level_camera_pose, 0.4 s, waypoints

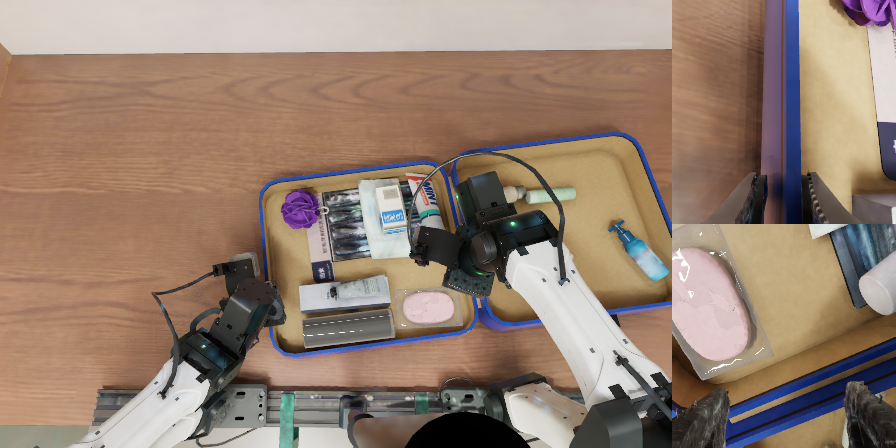R 195 795 207, -6 99 10, 30 -8 95, 55. L -142 870 189, 16 75 64, 94 -31 12, 15. Camera 914, -2 94 34, 100 2 0
R549699302494599510530492595055 L464718297516575564594469512015

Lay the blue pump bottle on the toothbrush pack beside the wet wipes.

R592698305505598520558480579055 L464718297516575564594469512008
